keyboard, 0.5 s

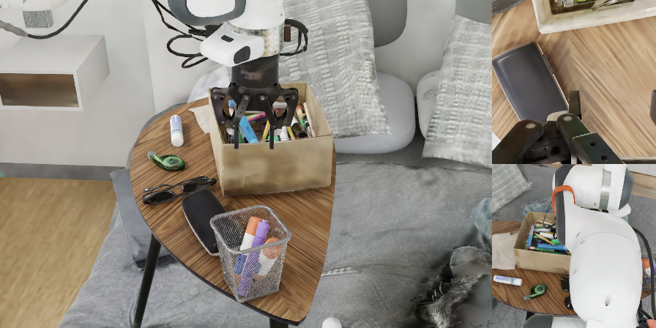R 9 679 1196, -2 100 2, 100 2 0, 54. Camera 820, 0 52 86, 100 1 0

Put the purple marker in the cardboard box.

> d2 r3 s58 k4 e3
